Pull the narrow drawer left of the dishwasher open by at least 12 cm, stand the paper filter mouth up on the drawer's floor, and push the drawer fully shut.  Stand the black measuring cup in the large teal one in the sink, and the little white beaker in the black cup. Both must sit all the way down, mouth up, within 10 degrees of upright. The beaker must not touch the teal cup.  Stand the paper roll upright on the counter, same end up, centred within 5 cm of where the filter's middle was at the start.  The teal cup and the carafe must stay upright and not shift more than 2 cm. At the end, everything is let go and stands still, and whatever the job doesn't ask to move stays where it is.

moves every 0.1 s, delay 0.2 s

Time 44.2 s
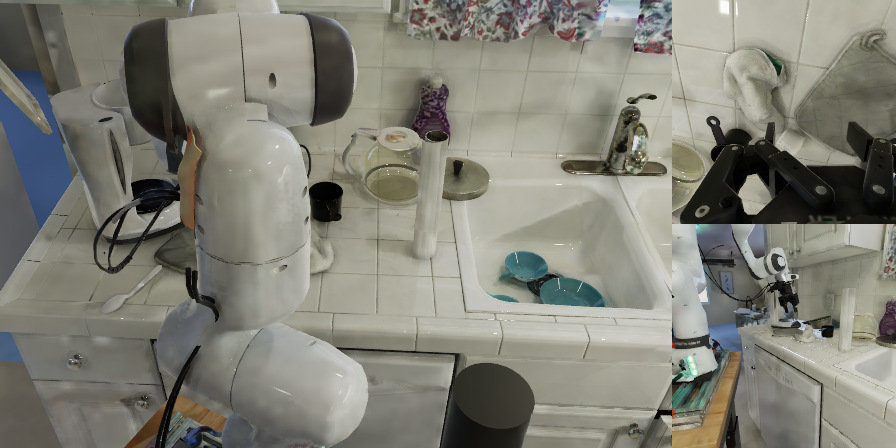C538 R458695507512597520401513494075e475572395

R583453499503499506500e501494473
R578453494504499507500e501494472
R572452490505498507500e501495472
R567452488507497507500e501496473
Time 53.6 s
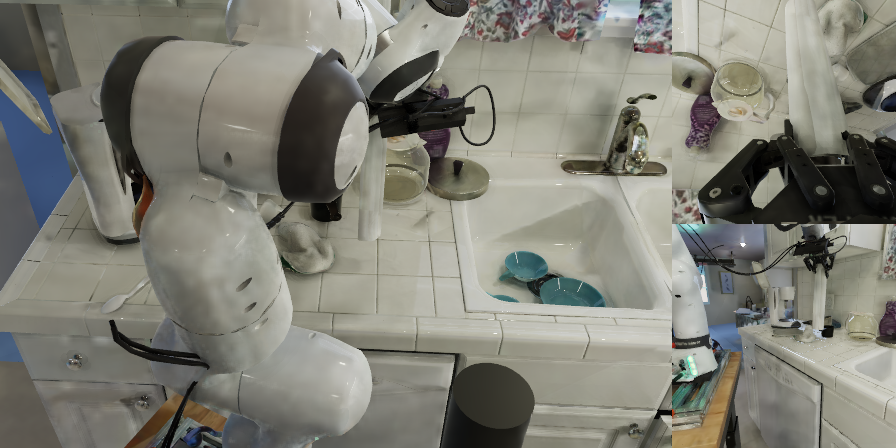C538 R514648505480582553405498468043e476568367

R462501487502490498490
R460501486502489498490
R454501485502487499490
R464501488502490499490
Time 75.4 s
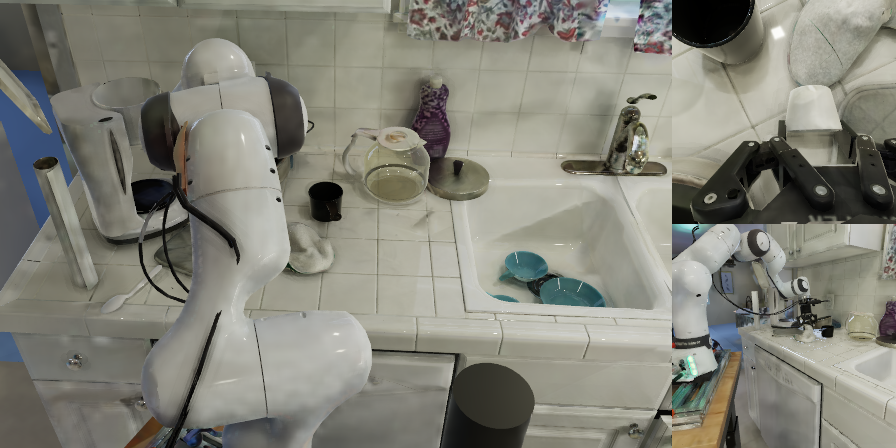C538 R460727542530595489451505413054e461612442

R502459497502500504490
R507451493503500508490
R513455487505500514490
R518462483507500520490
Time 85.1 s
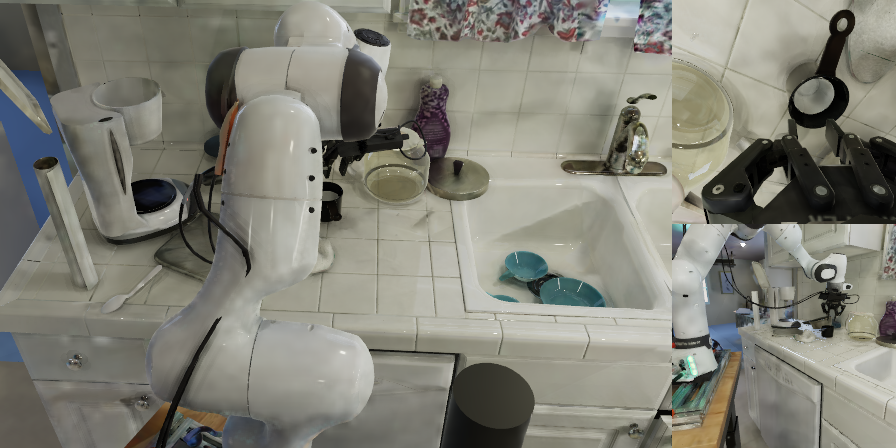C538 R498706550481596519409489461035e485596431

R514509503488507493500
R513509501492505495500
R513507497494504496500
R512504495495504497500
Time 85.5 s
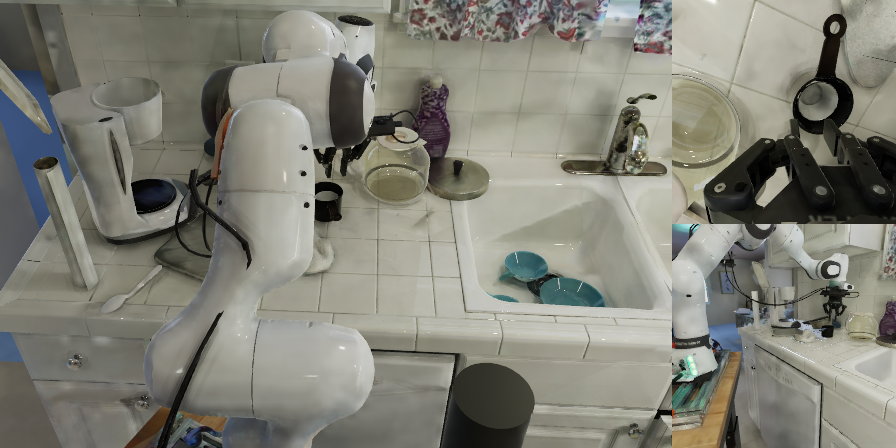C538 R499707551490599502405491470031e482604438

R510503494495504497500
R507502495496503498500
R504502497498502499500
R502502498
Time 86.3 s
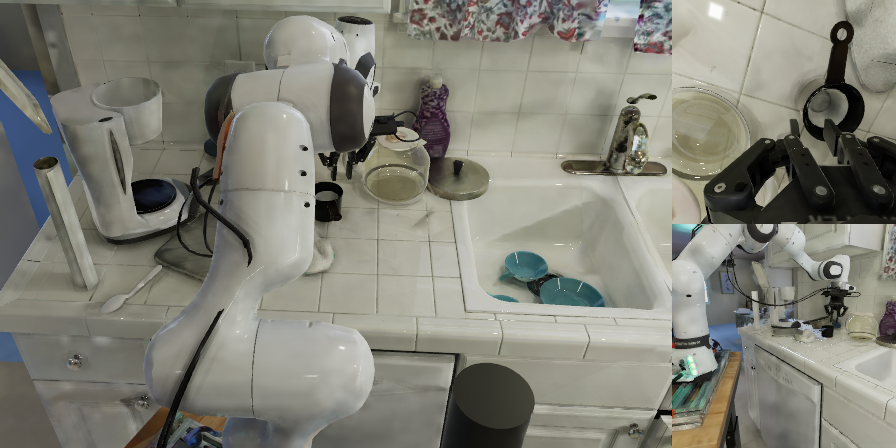C538 R502709551493600498404493474031e483606440

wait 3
R499507498
R499513498500501500500
R499518497
R499519498
R499518499
R499515500
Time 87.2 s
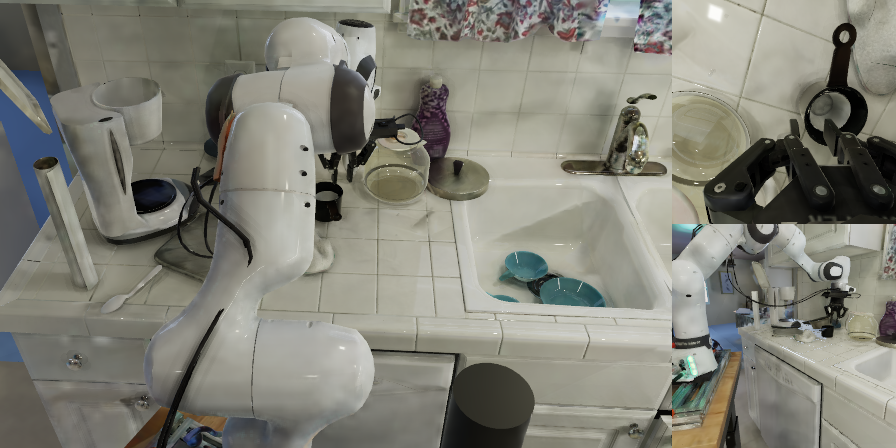C538 R503710550493600497404492474031e483607440

R499514501
R498513501
R498513501
R497512500
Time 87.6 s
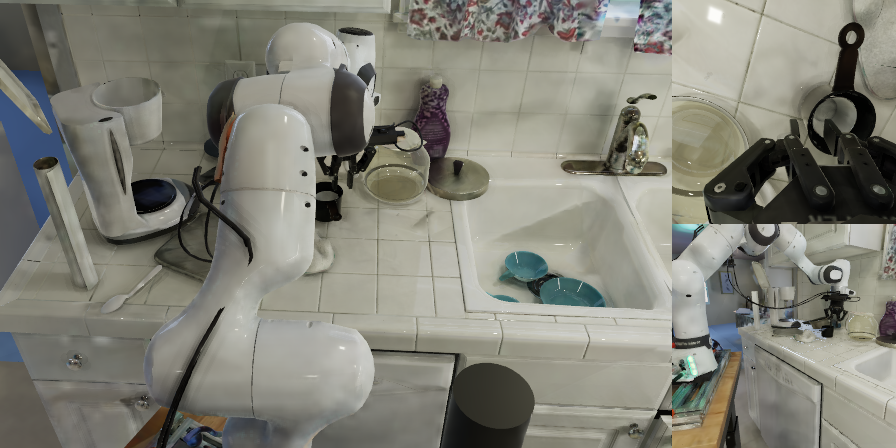C538 R503715549493600496404492475031e483609441

R497510500
R497507500
R497505501
R497504501
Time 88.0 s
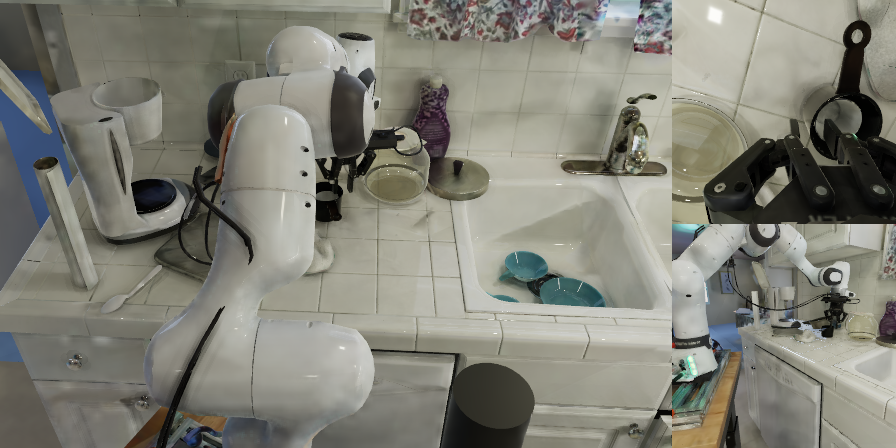C538 R503717549493600496404493475031e483610442

R497504501502501501469
R497503500502501501469
R498502499501501501471
R498500498501501501481
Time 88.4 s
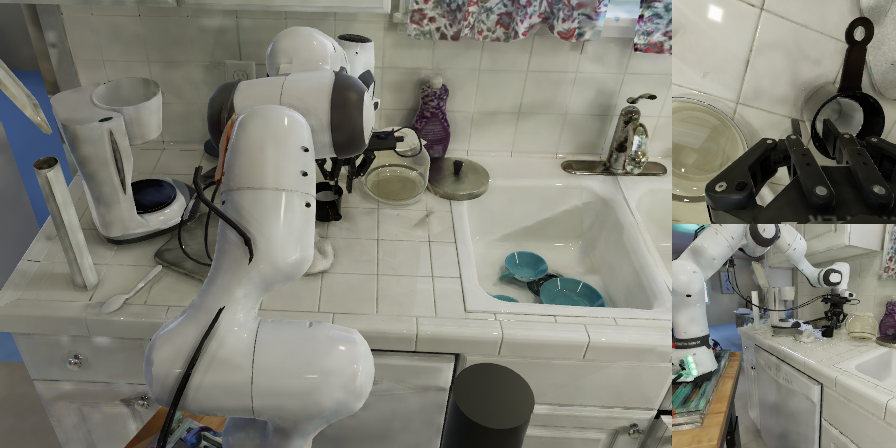C538 R503718550494600497404493475029e483610442

R499498498500501501490
R499497499
R499497499
R499497499
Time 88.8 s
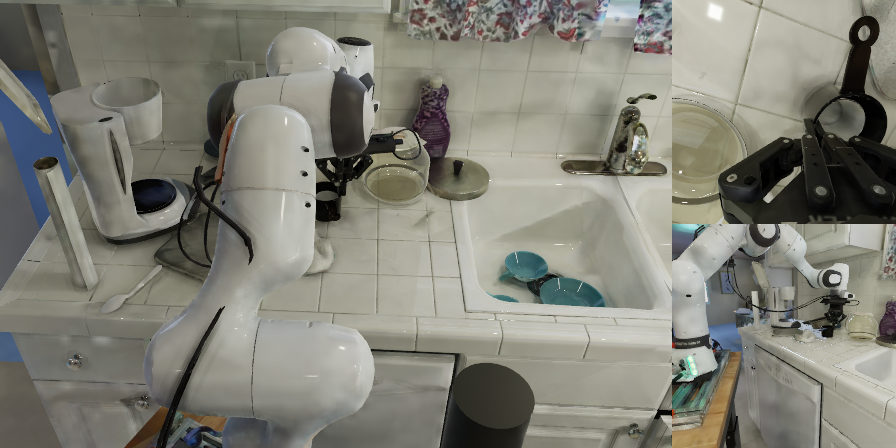C538 R503719550494600498403493475004e483610442

R499497498
R499497499
R499497499
R499498499
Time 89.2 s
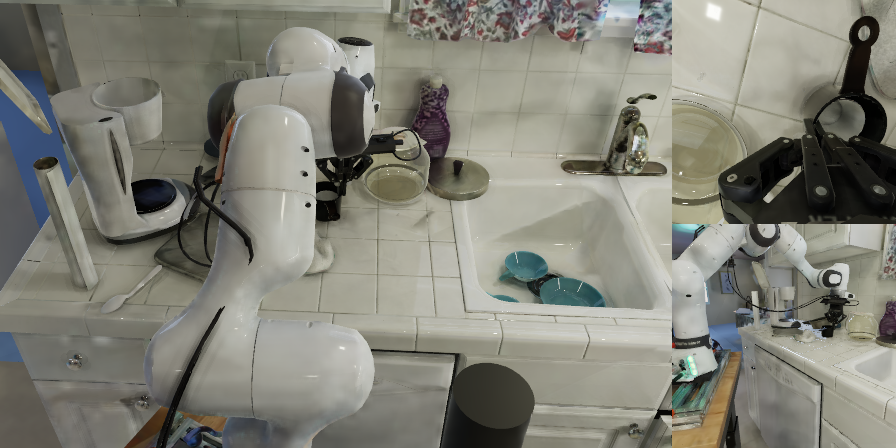C538 R503719550493600498403493476004e483610442

hold
hold
hold
hold
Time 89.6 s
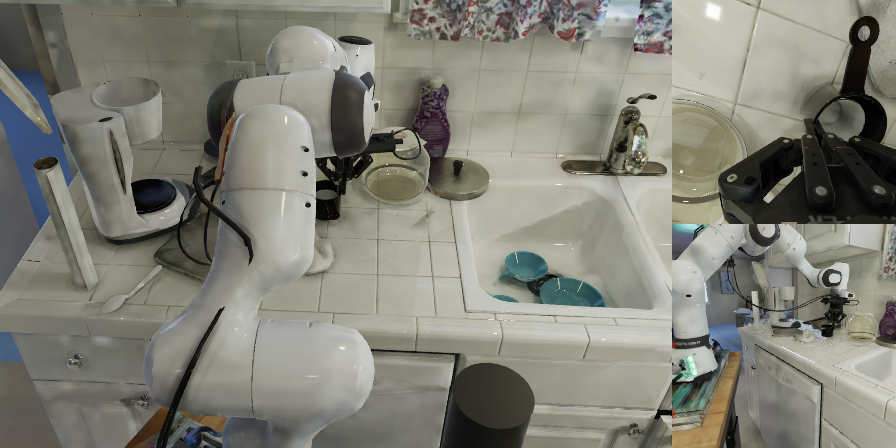C538 R502718550493600498403493476004e483609441

hold
R501484498500499500497
R503469497500498500497
R513468486500492500497
R524472475499486500497
R531482468499483499497
R536492463499481499497
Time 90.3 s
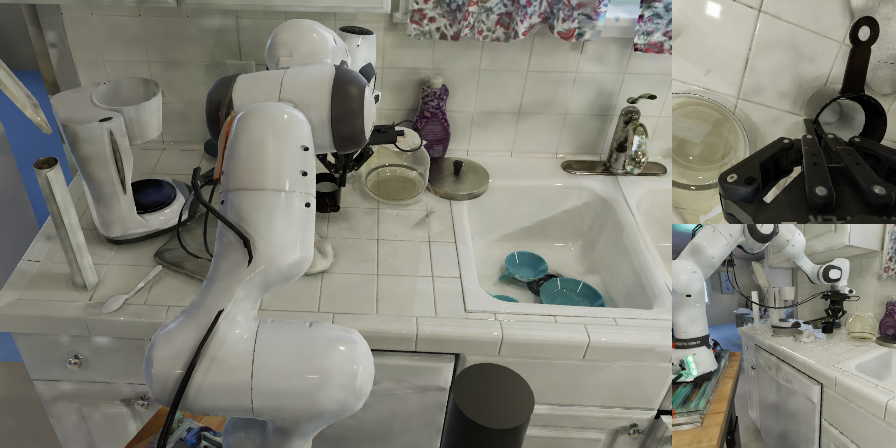C538 R503712549492600499404492474004e483606439

R537497461499479498497
R535500463499478498497
R536500465500478498497
R537499467501477498497
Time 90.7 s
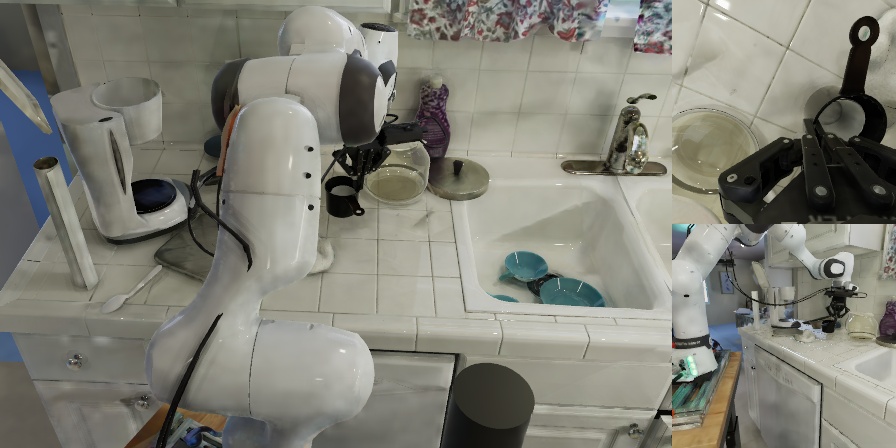C538 R512708540491600496409491459004e487599434

R537499469502478498497
R540499471502478498497
R541498472502478497497
R543498473502477497497
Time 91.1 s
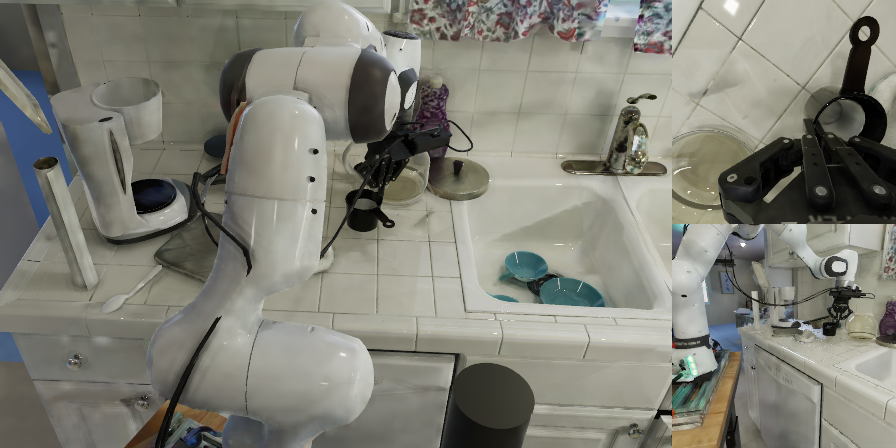C538 R522709529492599494419490443004e490595430

R545499476502478497497
R547499478502478498497
R548499480501478498497
R538499487501483498497
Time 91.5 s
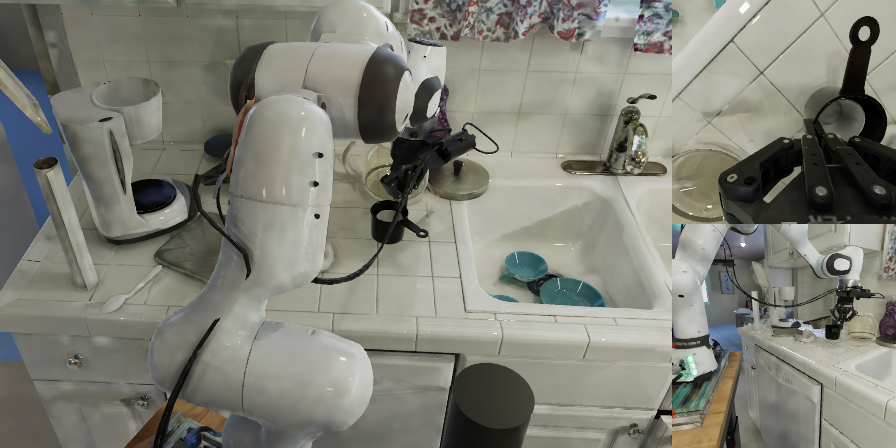C538 R534709521493600494431490429004e494592426

R539499490501483498497
R541499491501483497497
R547500490501481497497
R540499494501485497497
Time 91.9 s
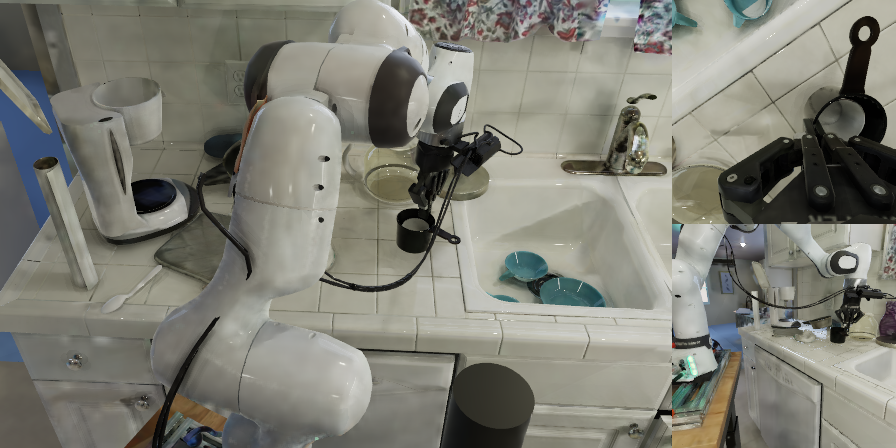C538 R545709515493600493442490419004e498592424

R544500495501484498497
R547500497501483498497
R553500498501482497497
R545502501501485497497
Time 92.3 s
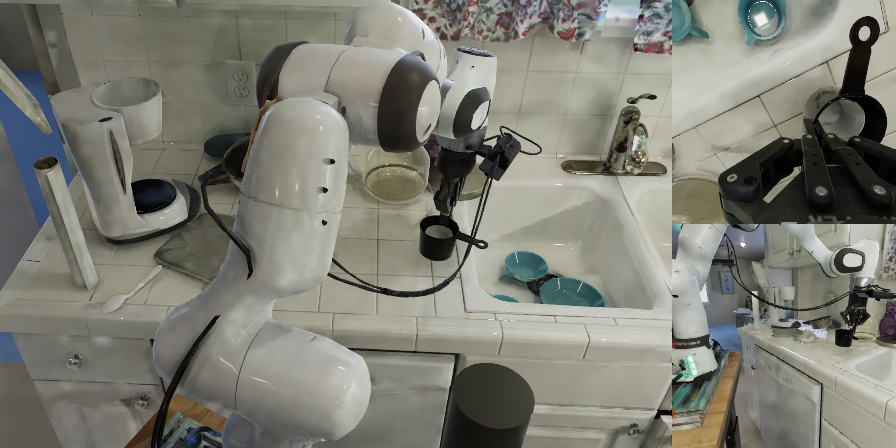C538 R555709510494600493453491412004e501592422

R547505501500485498497
R549507501500484498497
R555508500499482498497
R547508501499485498497
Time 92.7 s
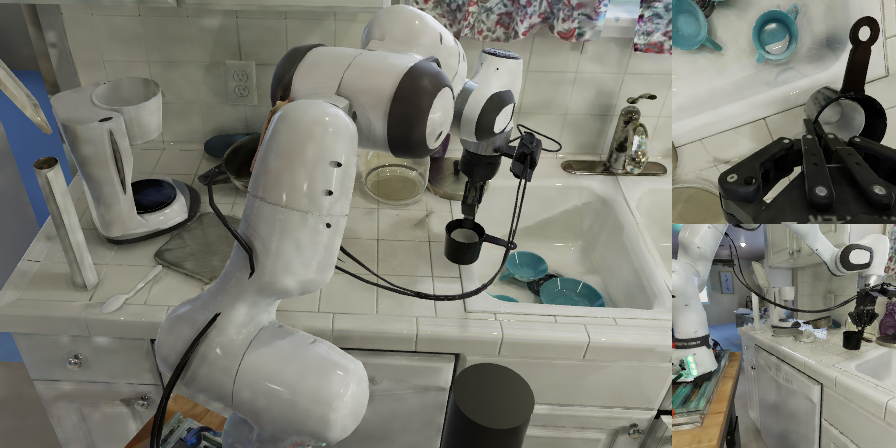C538 R566708506495600494464493407004e505593421

R545515501499486498497
R544523501498487498497
R544528500498486498497
R539525502499488498497
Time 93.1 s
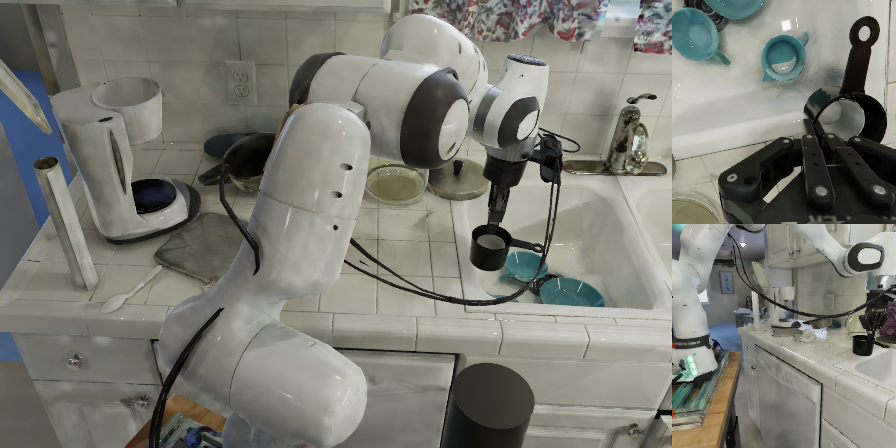C538 R577710503497600494475494403004e510596422

R531528505499491498497
R524527509500494498497
R520527511500495497497
R518526511500495497497
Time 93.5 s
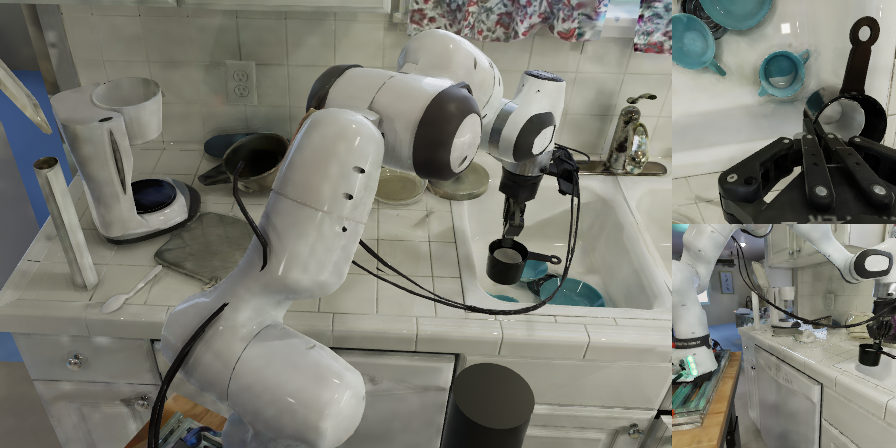C538 R584715500496600493482492402004e514600423

R517523510500495497497
R517519510500496497497
R517517509501496497497
R517515509501496497497
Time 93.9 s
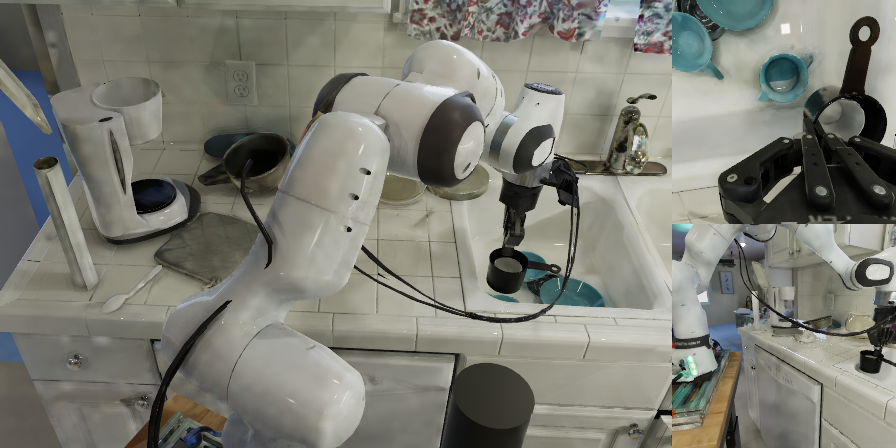C538 R585722501496600492483492402004e516604425

R517515508501496497497
R517515508500496498497
R516513509500496498497
R515511509501496498497
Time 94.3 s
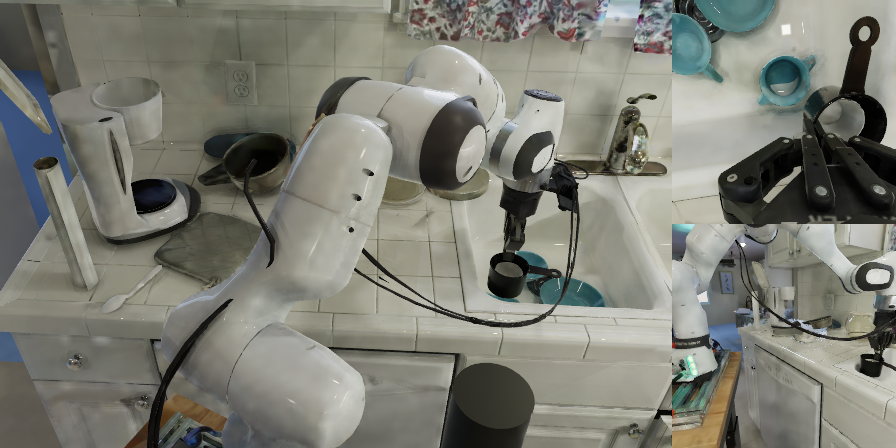C538 R586725500497600492483492402004e517606426

R514508509501496498497
R513506509501496498497
R513506509501496497497
R513506509501496497497
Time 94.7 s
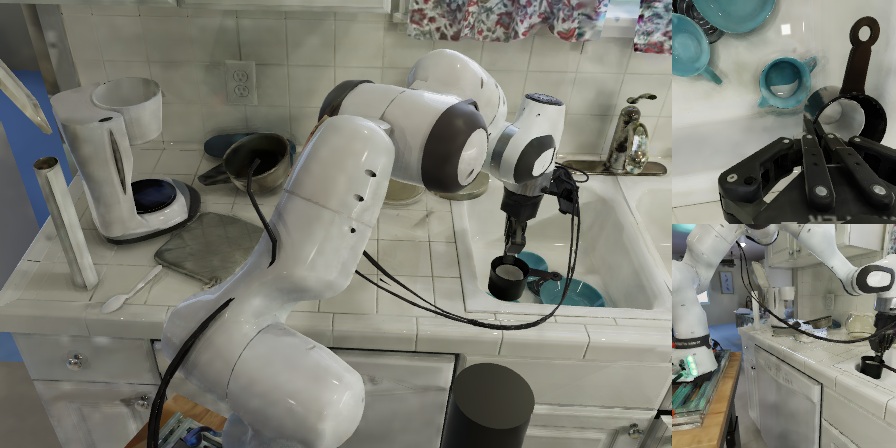C538 R587727500496600492484492402004e517607426

R512506507500497498497
R509504505
R506502504
R503500502
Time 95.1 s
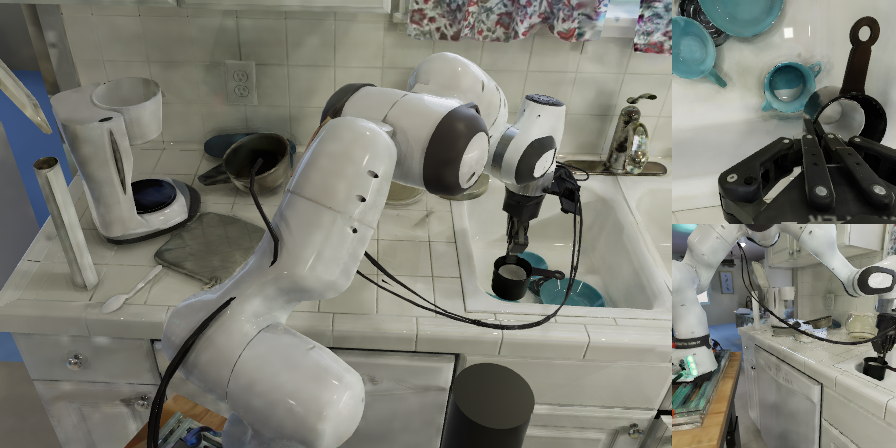C538 R589728502498600493486493401004e518609427

hold
R498497498
R497497497
R497498497
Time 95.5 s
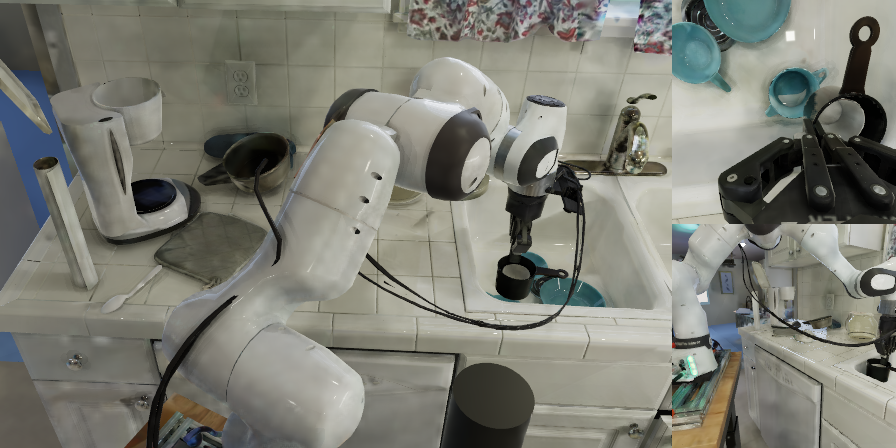C538 R591729503499600493487493401004e519611428

R497498497
R497498497
R498498498
R498498498
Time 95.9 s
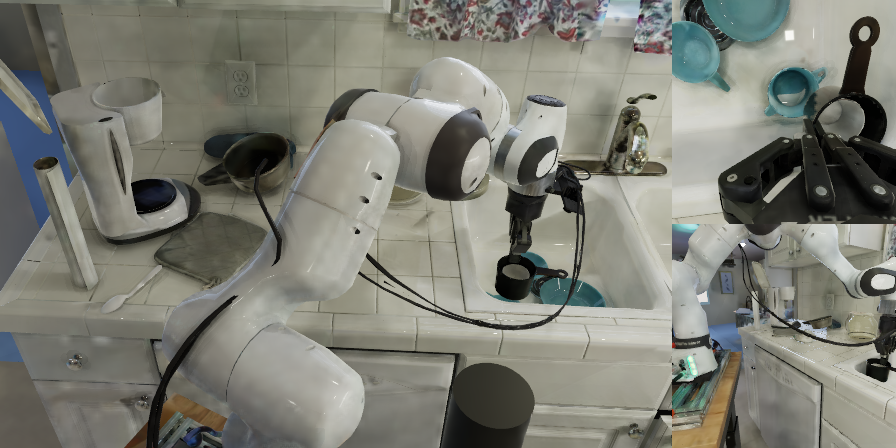C538 R591729503499600493487493401004e519611428

R498498499
R499498499
R499498499
R499498499
R499499499
R499499499
R499500499
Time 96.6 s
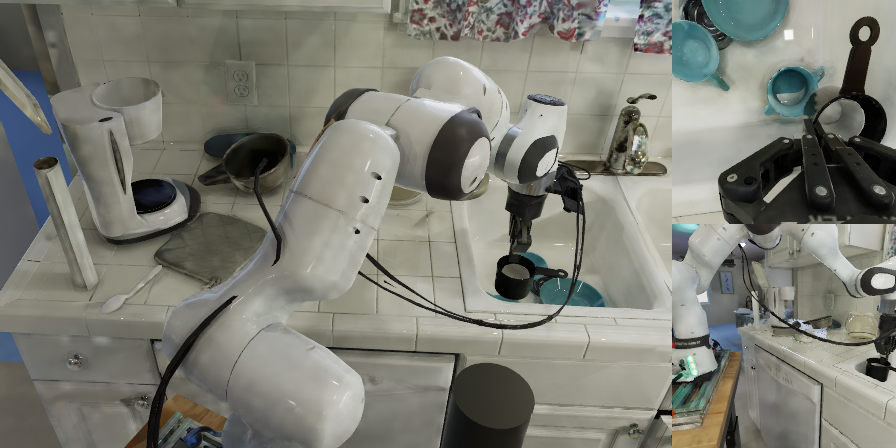C538 R590728503499600492487492401004e519611428

R499501499
R499501499
R501512509
R503523519
R506533529
R508531527
R510540525
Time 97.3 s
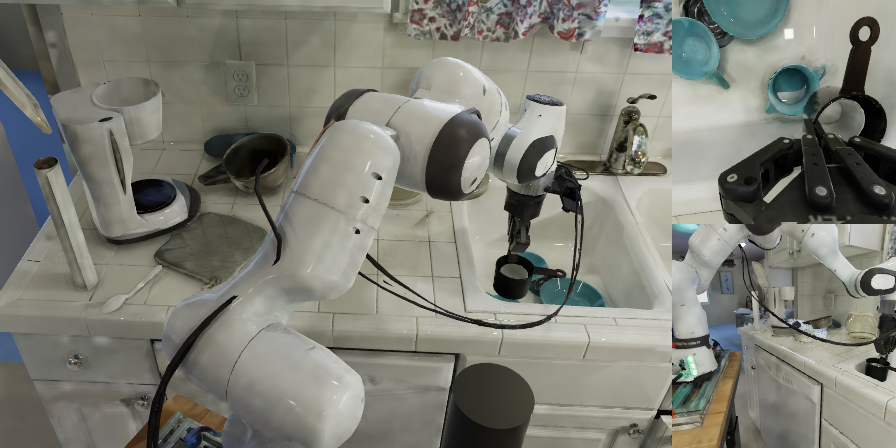C538 R590729503498600492487492401004e519611428

R510546521
R510545518
R509546516
R508546515
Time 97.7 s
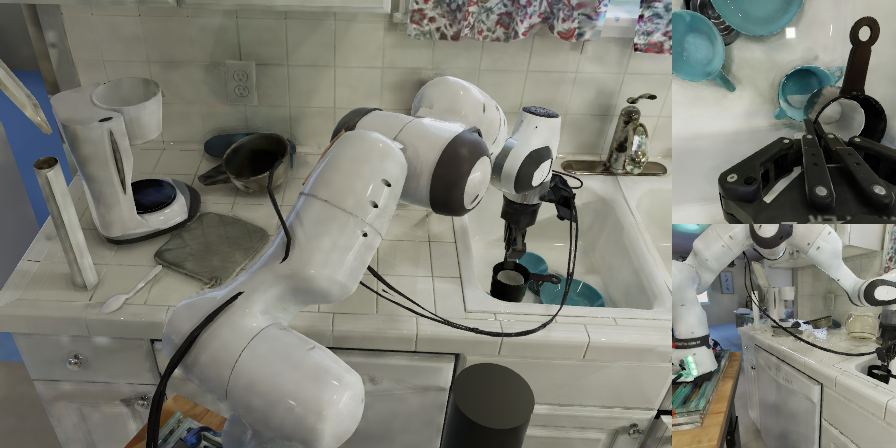C538 R590739508498600492488491401004e521621431

R508544514502502498497
R508541513502502498497
R508533513503502498497
R508528513503502498497
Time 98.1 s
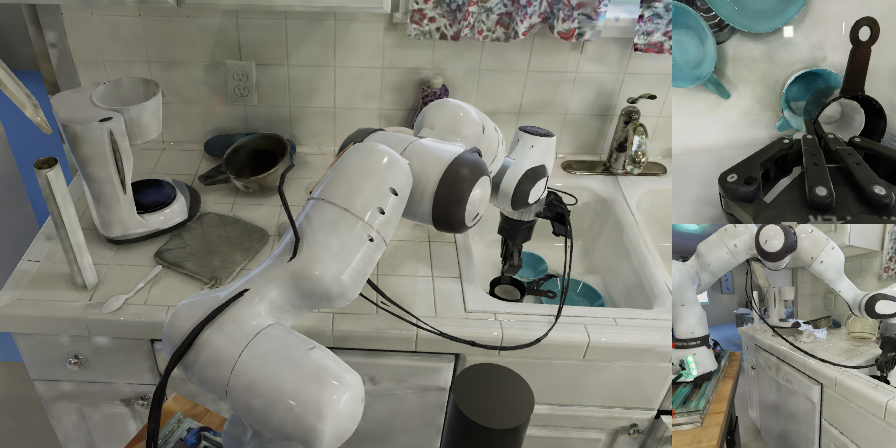C538 R590750509497599490489490401004e523629434

R507525512503502498497
R507525511503502498497
R506524510503502498497
R506522510503502498497
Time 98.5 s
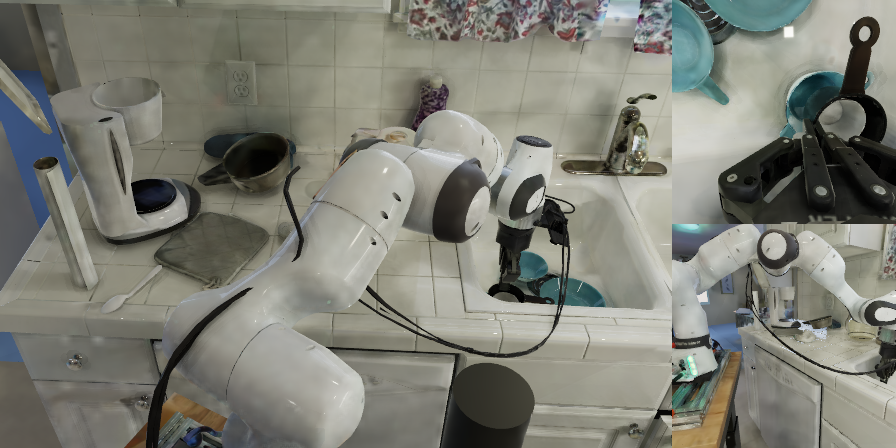C538 R591754509497599490489490401004e523634435

R506519510503502498497
R506518510503502498497
R506519510503502498497
R506519509503502498497
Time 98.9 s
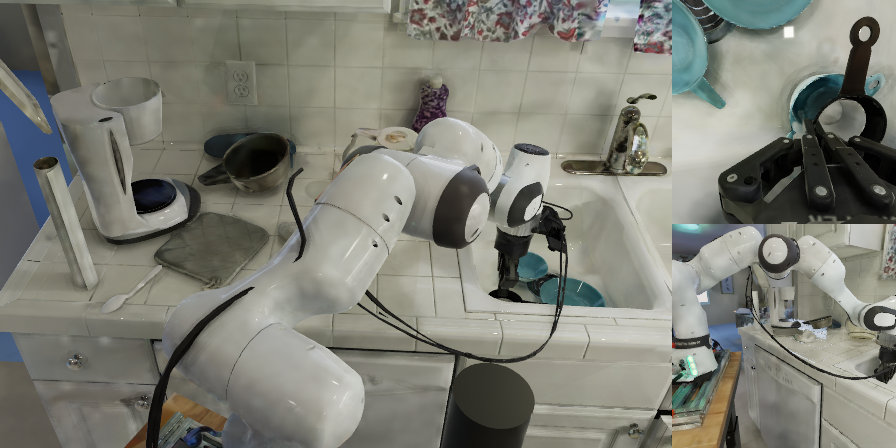C538 R591759509497599490489490401004e524637435

R506517509503502498497
R506514510503502498497
R506511510503502498497
R506510510503502498497
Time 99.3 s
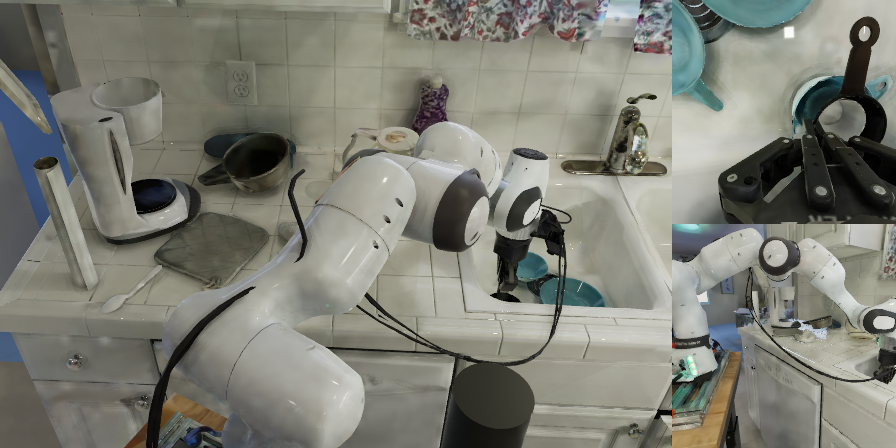C538 R591761509497599490489490401004e524638435

R506510510503503498497
R506510510503503498497
R505509508502502499497
R503507506
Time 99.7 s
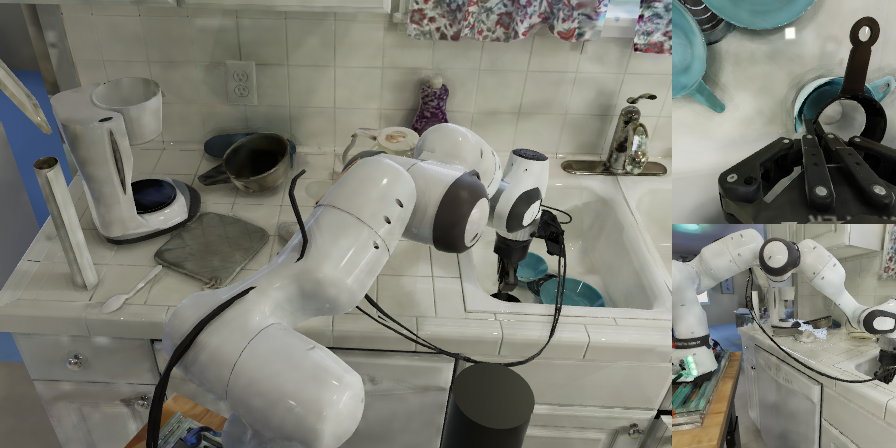C538 R591762509498600491488491401004e524639435

R502504504
R501501502
hold
R498498500
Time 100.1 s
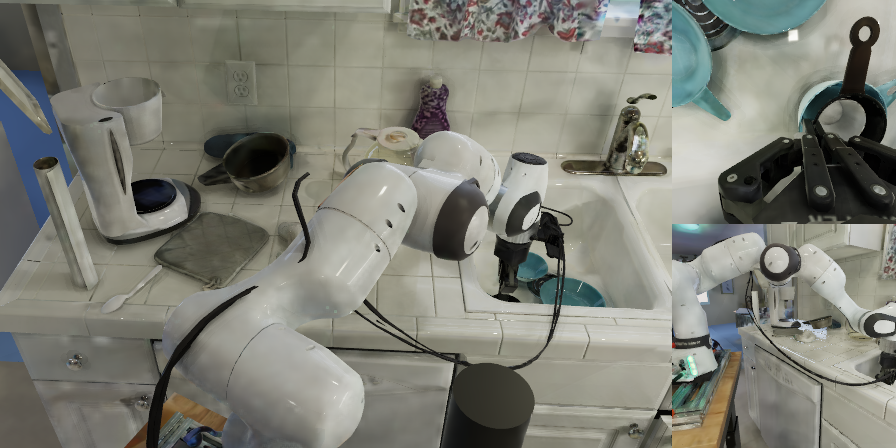C538 R592764511499600492487492401004e524642435

R498498499
R498499499
R498499498
R498499498
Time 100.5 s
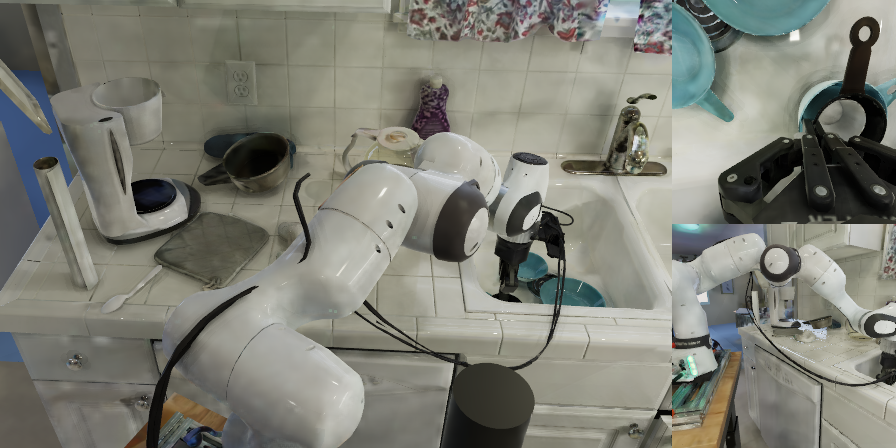C538 R593764511499600493486493401004e524643435

R498499498
R498499498
R498499498
R498499498
R498499498
R498499498
R498499498
R498499498
R498499498
R498499498500500500514
R498498499500500500510
R499498499500499500508
R499498500
hold
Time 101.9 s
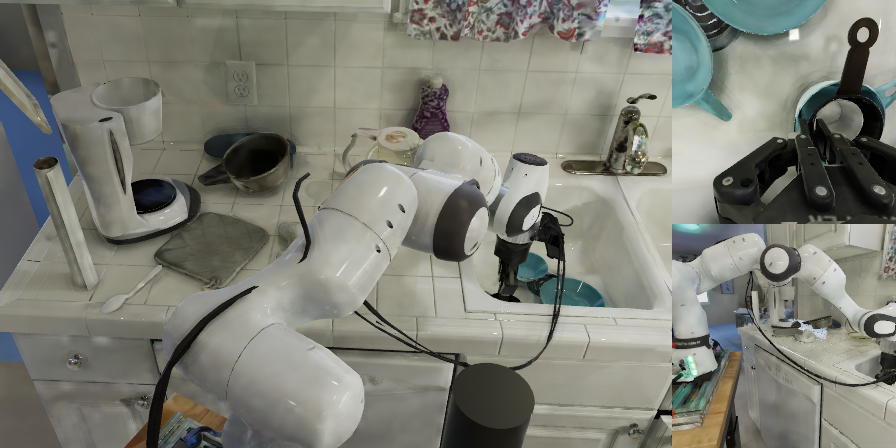C538 R592765511499600492486492401014e524643435

hold
hold
hold
hold
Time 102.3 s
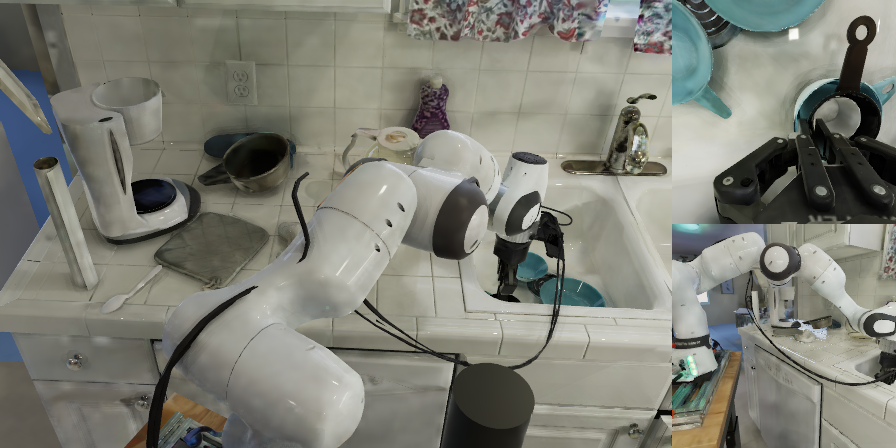C538 R592764511499600492487492401013e524642435

hold
R502491501
R502481502
R502468501500501500509
R501458498500501500509
R498446493499500501529
R496438488498500501522
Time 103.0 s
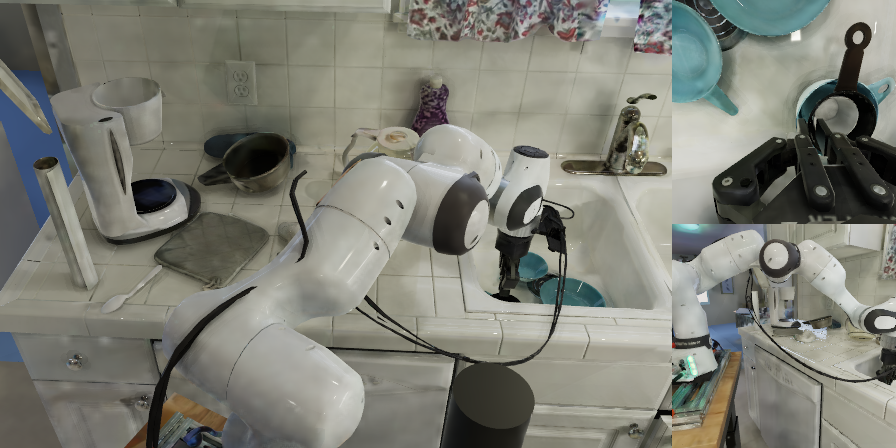C538 R593759512500600494487493401019e524638435

R495432484498500501540
R495429482498500501533
R495429480498500501540
R496430479497500501538
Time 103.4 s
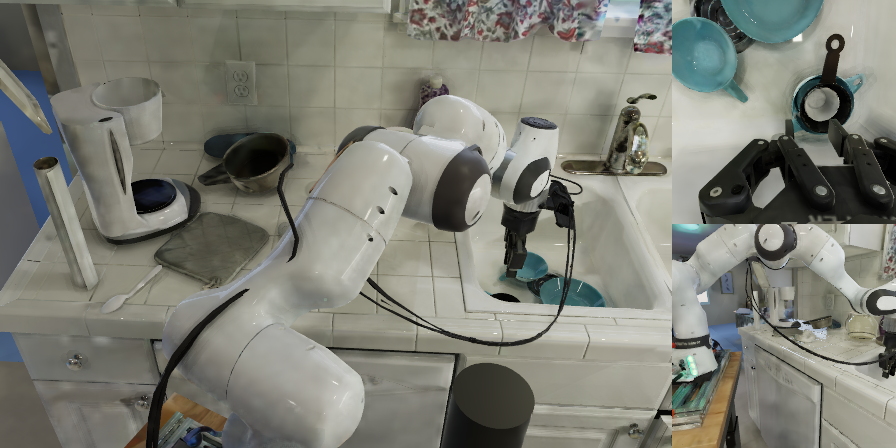C538 R593744512500600495487495401041e523628433

R497451482497501500529
R498473485497501500521
R499492488497500500512
R500502491
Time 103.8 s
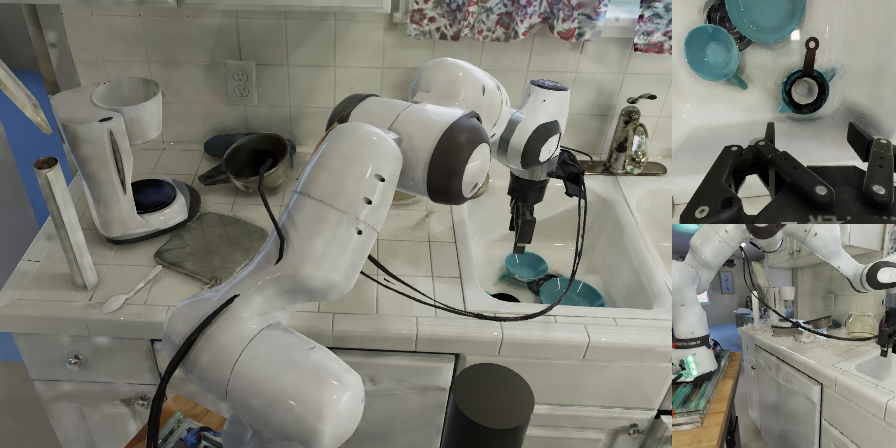C538 R592722509499600495487495401080e520613429

R502504493
R504501496
R505500498
R504499499
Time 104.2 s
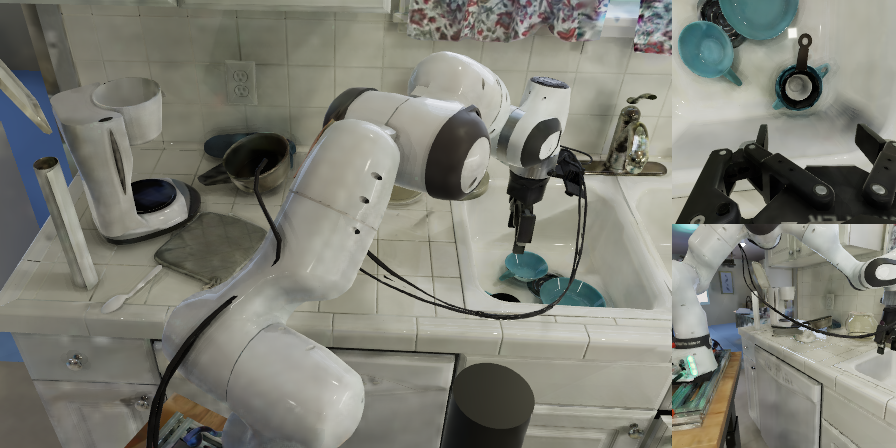C538 R591722507498600494487494401088e519610428

R503499500
R503499501
R503499502
R503499502
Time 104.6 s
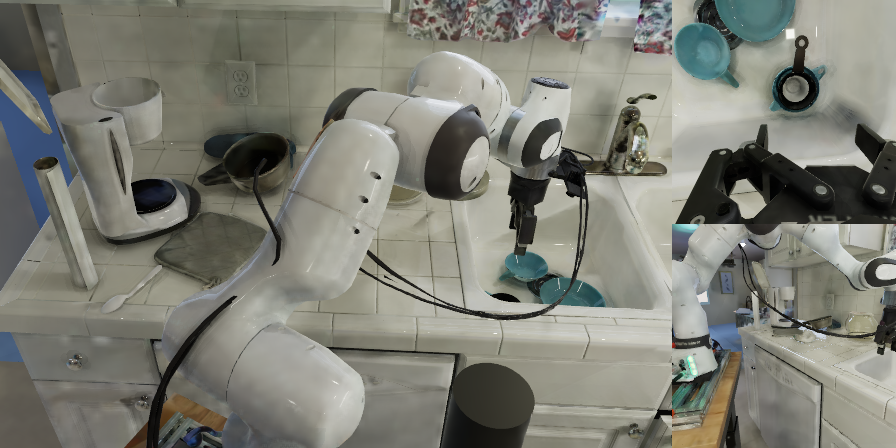C538 R591722506498600493487492401088e519610428

R502500502
R502501502
R501502502
R501502501
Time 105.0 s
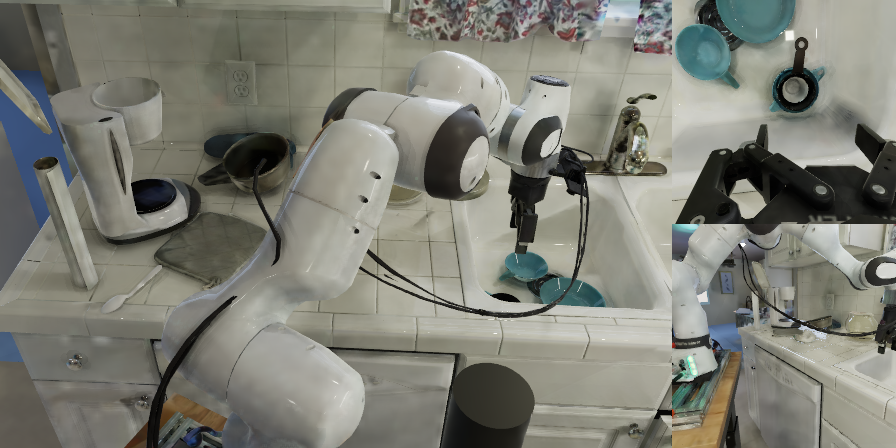C538 R592721506499600492487492401088e519611428

R501503501
R501503501
R501502501
hold
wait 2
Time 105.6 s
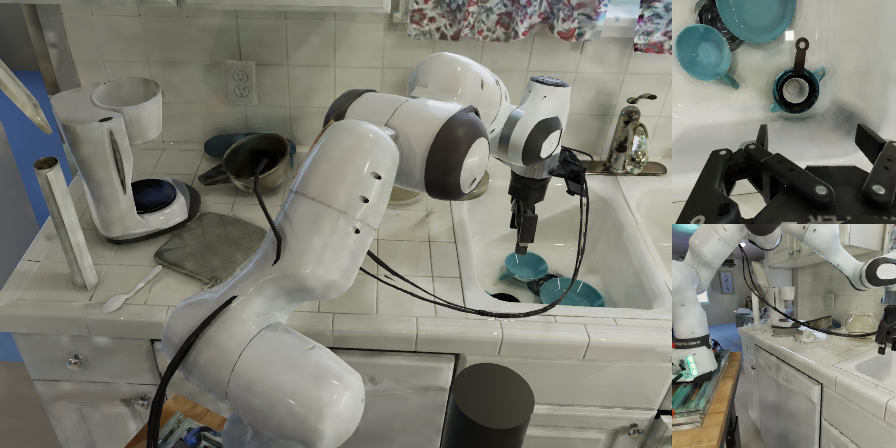C538 R592722507499600492488492401088e519611428

hold
hold
hold
hold
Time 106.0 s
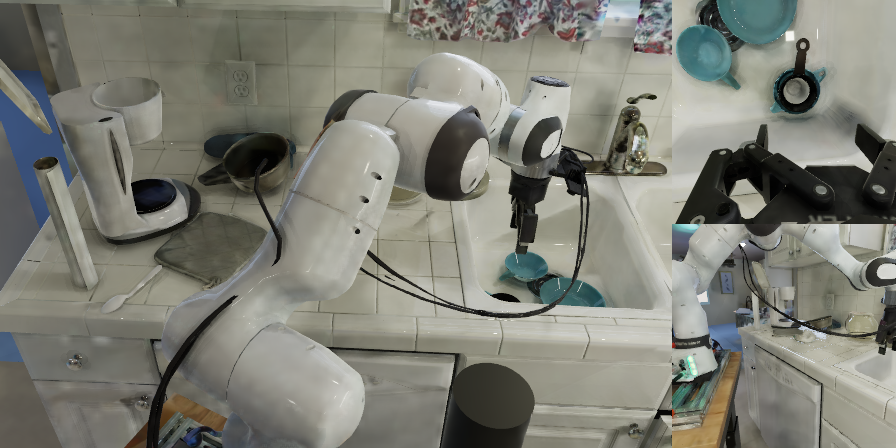C538 R592722507499600492488492401088e519611428

hold
hold
hold
hold
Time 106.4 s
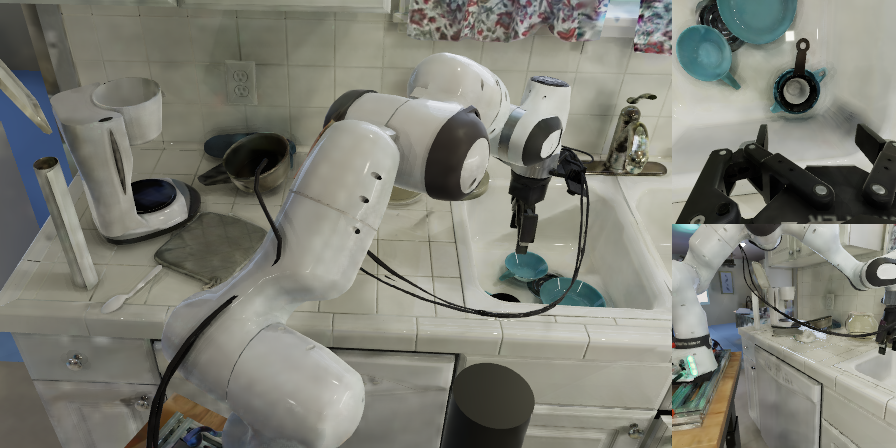C538 R592722507499600492487492401088e519611428

hold
hold
hold
hold
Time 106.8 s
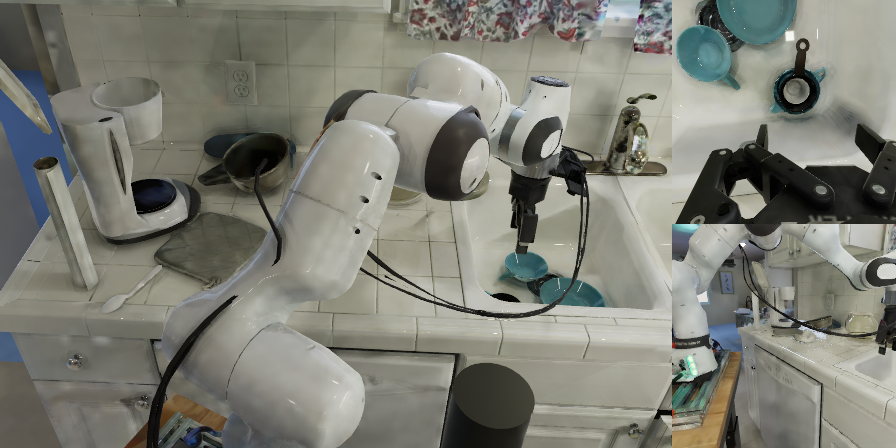C538 R592722507499600492487492401088e519611428

done
